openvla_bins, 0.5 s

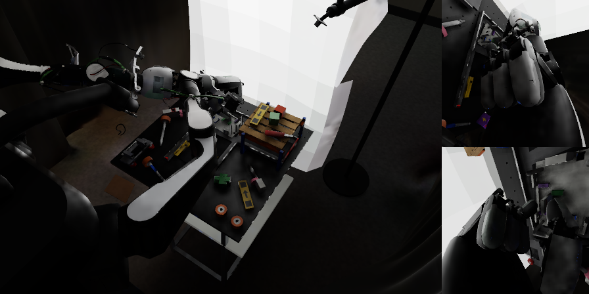R 28 -120 1207, 0 63 78, -66 58 -48, 16, tips 37 91 68, 37 50 73, 23 74 6, 39 72 -7, 54 70 -19. L -189 -191 1113, 2 34 94, 100 6 -4, 95, tips 29 -133 76, 32 -13 81, 19 -74 13, 34 -73 -1, 48 -73 -14. Camera 899, 0 -64 -77

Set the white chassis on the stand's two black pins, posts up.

128 134 135 126 128 127 38 128 128 128 128 128 128 128 128 128 128 128 128 128 128 128 128 128 128 129 127 128 255 128 128 128 128 128 128 128 128 128 128 128 128 128 128 128
